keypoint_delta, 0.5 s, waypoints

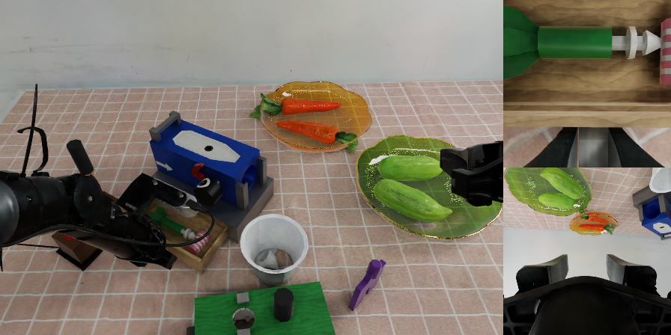R 222 259 266, -14 53 84, -99 0 -16, 51. L -169 503 312, 18 94 30, 86 0 -51, 14. Camera 529, -2 71 70, 100 3 0

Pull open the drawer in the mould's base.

R500500500504500501495500499 L495501493487500506511500491
